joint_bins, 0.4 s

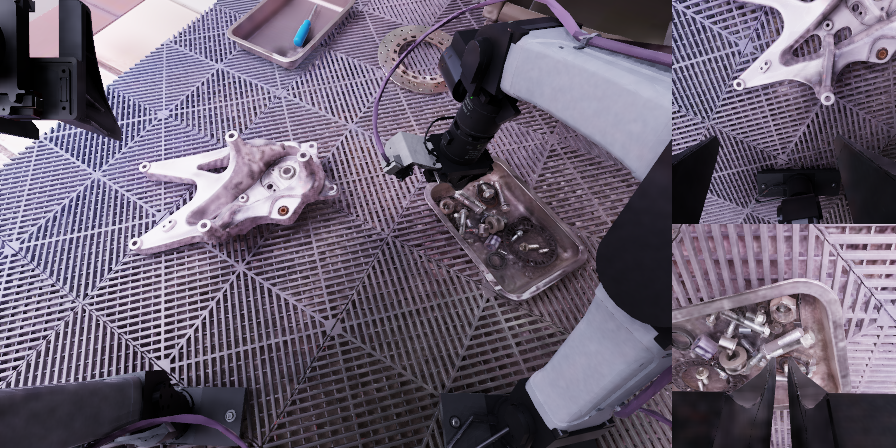R joints 11 112 91 -71 -6 -91, 360 -192 89, -6 10 -99, 97 22 -3, 8. L joints 10 86 110 -86 5 9, 283 291 310, 47 -1 -88, -1 -100 1, 87. Camera 46 3 565, 44 2 -90, 2 -100 -1

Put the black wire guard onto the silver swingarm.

128 136 132 131 128 118 23 128 128 128 128 128 128 255
